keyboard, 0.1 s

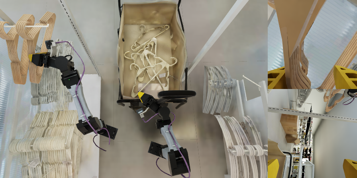R 40 1062 266, -78 -9 62, -2 -99 -17, 79. L -485 824 403, -95 -15 27, 2 85 53, 49. Camera 1658, 0 96 27, 100 -1 0

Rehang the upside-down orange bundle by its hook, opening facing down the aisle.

L> z6
